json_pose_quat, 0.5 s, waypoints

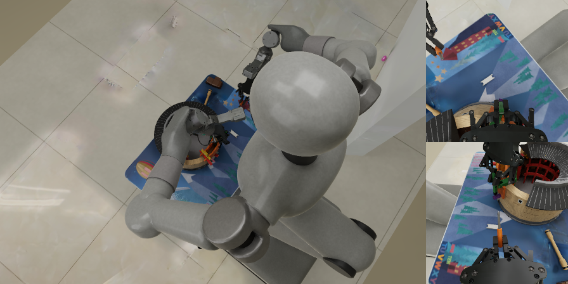R 283 -235 150, -15 81 -57, 98 19 0, 7. L 253 -86 147, -28 -42 -86, -83 56 1, 7. Camera 14 285 1431, 19 -23 -95, -78 -63 0
{"right": {"position": [0.283, -0.235, 0.150], "rotation": [0.356, -0.565, -0.683, -0.296], "gripper": 0.007}, "left": {"position": [0.253, -0.086, 0.147], "rotation": [0.232, 0.455, -0.851, 0.121], "gripper": 0.007}}

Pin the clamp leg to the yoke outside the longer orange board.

{"right": {"gripper": 0.000}, "left": {"position": [0.256, -0.087, 0.147], "rotation": [0.229, 0.451, -0.854, 0.125], "gripper": 0.000}}
